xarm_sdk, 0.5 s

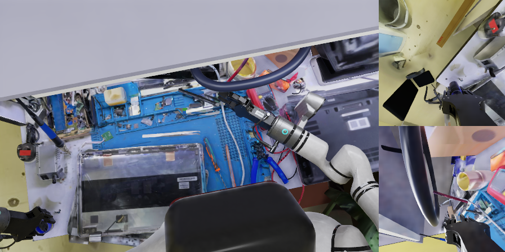R 320 -101 106, 69 72 -8, -11 -1 -99, 24. L 94 405 47, -27 -23 -93, 60 -80 2, 34. Camera 147 22 850, 15 -3 -99, -19 -98 0
right.set_servo_cartesian([319.8, -101.0, 106.2, -94.6, 4.0, -44.3])
right.set_gripper_position(312)
left.set_servo_cartesian([94.0, 404.8, 47.3, 178.7, 20.9, 36.6])
left.set_gripper_position(454)

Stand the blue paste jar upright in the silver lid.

right.set_servo_cartesian([319.7, -100.9, 106.1, -94.6, 4.1, -44.3])
right.set_gripper_position(321)
left.set_servo_cartesian([94.9, 405.6, 68.0, 178.7, 20.8, 36.7])
left.set_gripper_position(0)
